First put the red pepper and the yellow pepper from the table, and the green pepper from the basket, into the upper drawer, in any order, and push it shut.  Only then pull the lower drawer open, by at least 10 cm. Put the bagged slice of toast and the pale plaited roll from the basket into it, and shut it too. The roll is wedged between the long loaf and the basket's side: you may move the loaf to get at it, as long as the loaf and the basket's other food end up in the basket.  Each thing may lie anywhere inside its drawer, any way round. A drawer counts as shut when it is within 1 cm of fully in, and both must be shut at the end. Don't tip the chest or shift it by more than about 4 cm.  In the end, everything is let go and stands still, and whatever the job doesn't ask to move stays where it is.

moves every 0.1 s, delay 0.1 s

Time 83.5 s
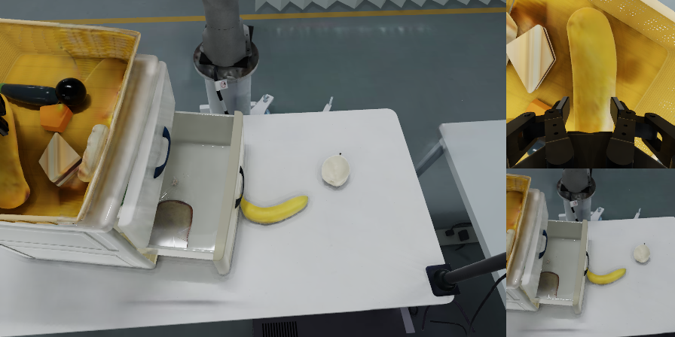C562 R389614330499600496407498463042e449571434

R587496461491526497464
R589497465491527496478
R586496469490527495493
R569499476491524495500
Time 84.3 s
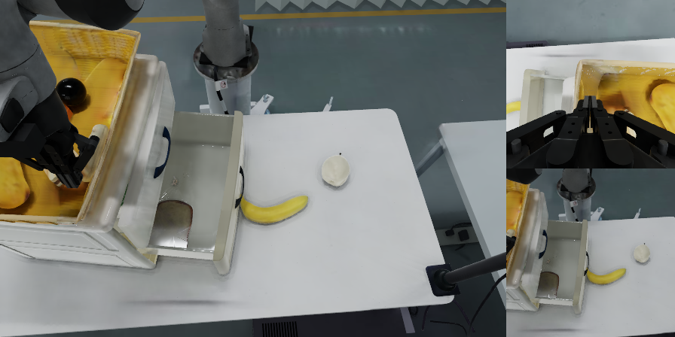C562 R430613308497598480400497504001e463564436

R486539506500505497499
R487532513501504497499
R489525518502503497499
R495513527504502497499
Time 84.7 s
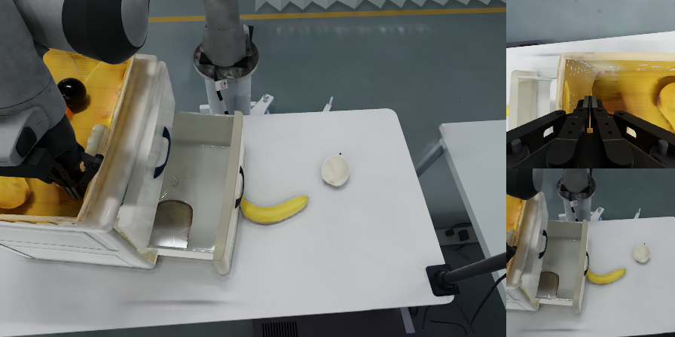C562 R426624309496598481400498507001e463564437

R500504535505501497499
R504500540507500497499
R505498544508499497499
R504498545508499498499
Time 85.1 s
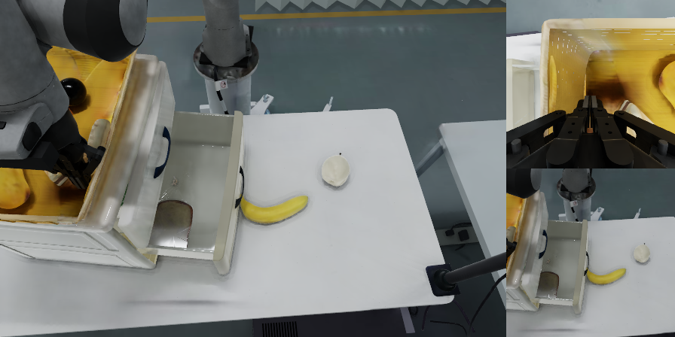C562 R426627317497599486400498508001e463561440

R502498543508499498499
R501499532506499499499
R499500521504500499499
R497488513
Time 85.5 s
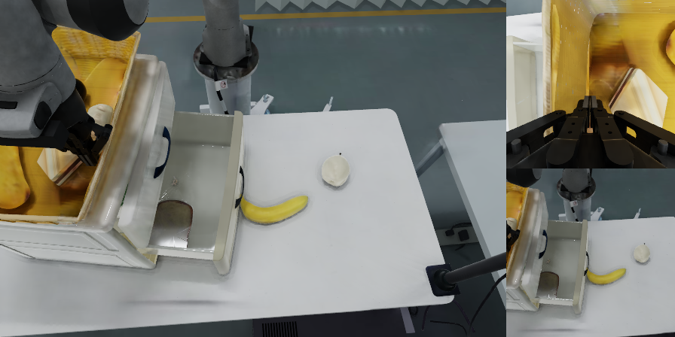C562 R427626326499600492400499507001e464558446

R495477511
R494476522503498499499
R494479533505497499499
R495489541506496499499
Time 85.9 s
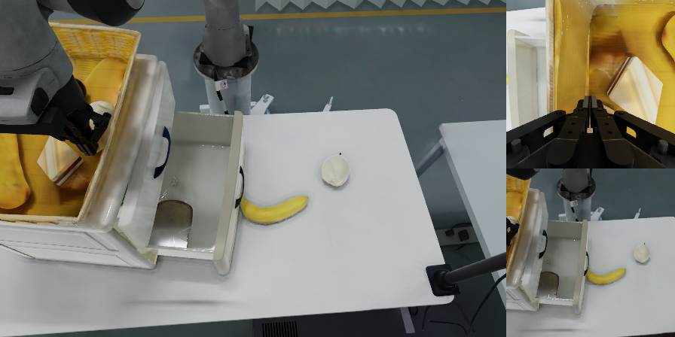C562 R427622330499600494400499506001e465556449

R496499546507496499499
R498511538505497499499
R499519528504498499499
R500516517
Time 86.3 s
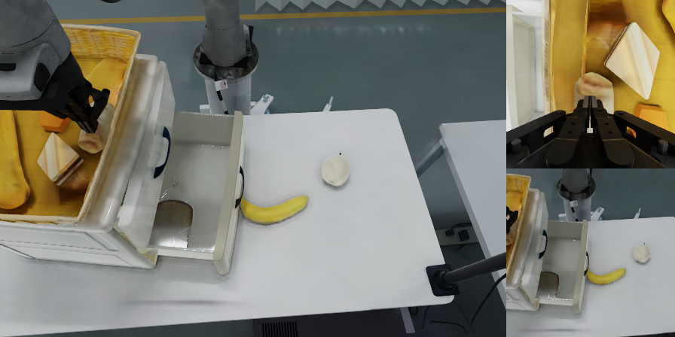C562 R426621341500600499400500503001e466554454

R499511509
R498508507
R498508506
R493508507
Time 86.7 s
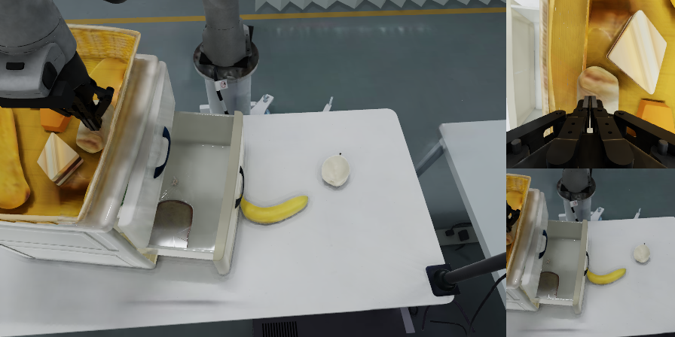C562 R426623342499600499400499502001e467553456

R488508507
R483507508
R479507508
R482508507
R486508505
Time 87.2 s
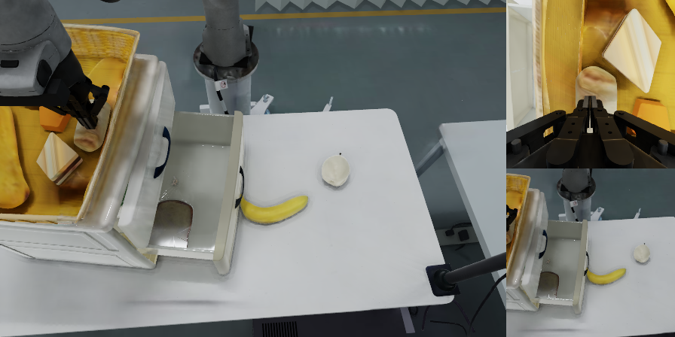C562 R424623343499600499400499501001e466553456

R491508504
R493508503
R496497503
R498487503
R497476510502499497540
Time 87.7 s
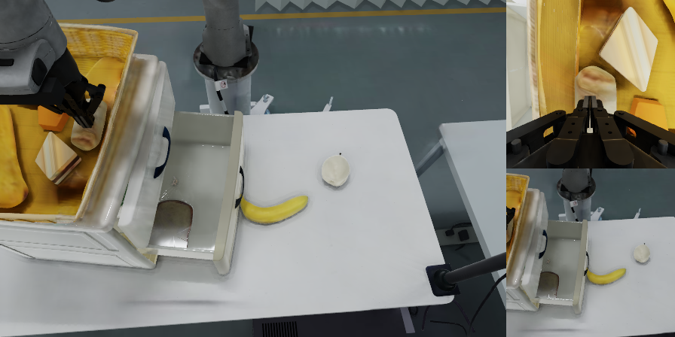C562 R423623344499600499400499502001e466553456

R495465516501498494540
R493462517500497493540
R494463516499498492540
R499474508498499492539
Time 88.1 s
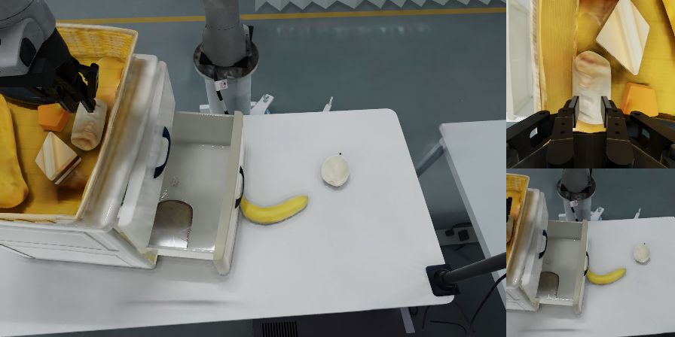C562 R421616349501600502400501499033e466552458

R503484501498499493527
R505491496498500494516
R506494494499500495500
R506494494499500495500
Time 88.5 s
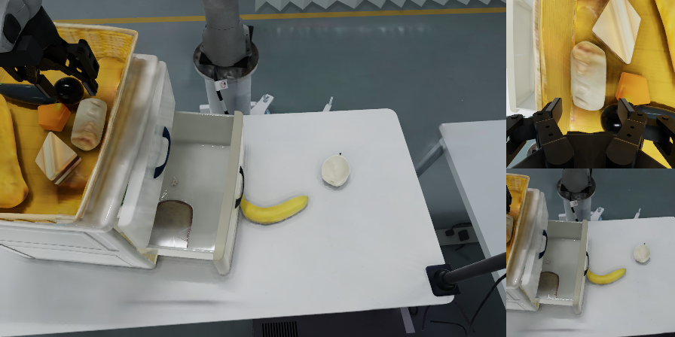C562 R419612352502600502400503498065e466551460

R506494494499500495500
R504494494499500496500
R501496495
R499498495
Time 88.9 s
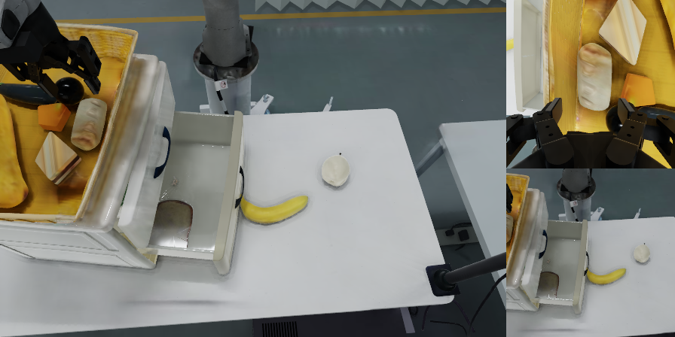C562 R421611351506600501400506498065e466551460

R498501496
R499503497
R499502499
R500501500
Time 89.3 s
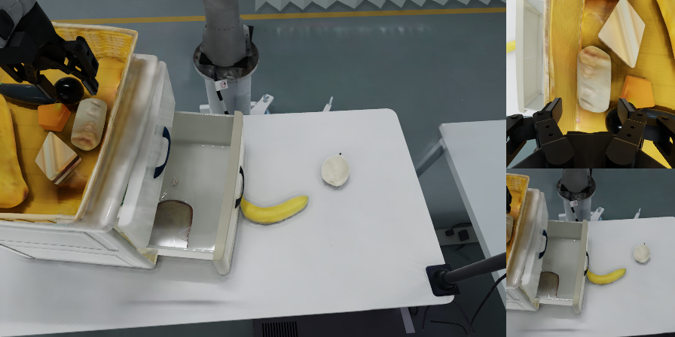C562 R421611350507600501400507498065e465552459

hold
R501498501
R501498502
R501499502
hold
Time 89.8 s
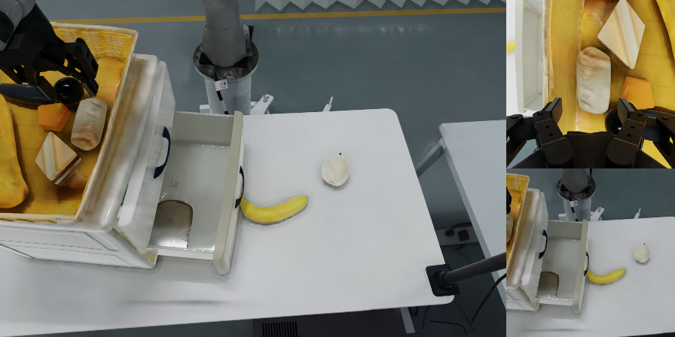C562 R421611350507600501400507498065e465552459

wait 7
R499516503
R498532505500498500500
R498544505
R498549504
R499543504
R499536502
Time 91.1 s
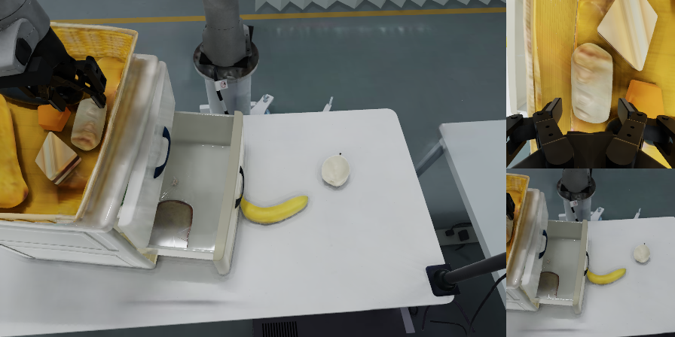C562 R420620351507600502400507497065e465552459

R499522501
R499512500
R500505500498500500460
R500503499498500500460
